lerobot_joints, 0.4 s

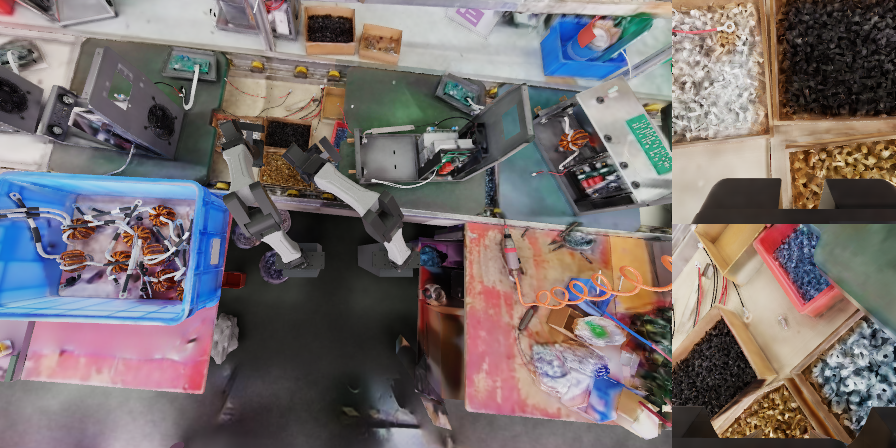R joints 50 125 105 -46 32 94, 379 166 80, 62 -7 -78, -62 -65 -44, 42. L joints 25 115 86 -41 13 30, 392 363 43, 41 -6 -91, -14 -99 1, 3. Camera 40 84 898, 12 -4 -99, 0 -100 4
{"right_j1.pos": 49.7, "right_j2.pos": 125.5, "right_j3.pos": 105.2, "right_j4.pos": -45.7, "right_j5.pos": 31.6, "right_j6.pos": 93.6, "right_grip.pos": 57, "left_j1.pos": 25.1, "left_j2.pos": 115.0, "left_j3.pos": 85.9, "left_j4.pos": -40.5, "left_j5.pos": 13.1, "left_j6.pos": 30.3, "left_grip.pos": 5}

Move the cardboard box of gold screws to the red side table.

{"right_j1.pos": 49.7, "right_j2.pos": 125.5, "right_j3.pos": 105.2, "right_j4.pos": -45.7, "right_j5.pos": 31.6, "right_j6.pos": 93.6, "right_grip.pos": 57, "left_j1.pos": 30.3, "left_j2.pos": 117.9, "left_j3.pos": 91.1, "left_j4.pos": -36.4, "left_j5.pos": 6.2, "left_j6.pos": 35.3, "left_grip.pos": 0}
